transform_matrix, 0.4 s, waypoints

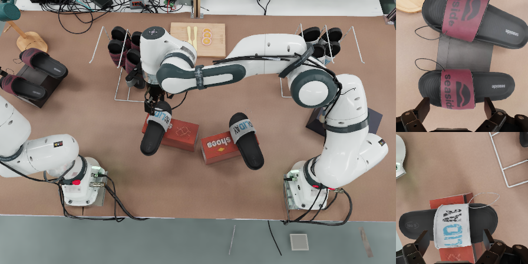R 243 162 230, -24 10 -96, 89 -36 -26, 85. L 413 909 194, -4 -26 -96, -27 -93 26, 89. Camera -167 -11 1108, 33 0 -95, 1 -100 1
right matrix: 0.374 0.895 -0.243 0.243 0.927 -0.360 0.103 0.162 0.005 -0.264 -0.964 0.230; gripper: 0.085
left matrix: 0.964 -0.265 -0.037 0.413 -0.265 -0.928 -0.263 0.909 0.035 0.263 -0.964 0.194; gripper: 0.089

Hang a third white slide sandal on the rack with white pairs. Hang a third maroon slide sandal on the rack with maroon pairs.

right matrix: 0.356 0.898 -0.259 0.232 0.934 -0.343 0.098 0.161 -0.001 -0.277 -0.961 0.232
left matrix: 0.966 -0.247 -0.074 0.412 -0.258 -0.930 -0.262 0.910 -0.005 0.272 -0.962 0.186; gripper: 0.090
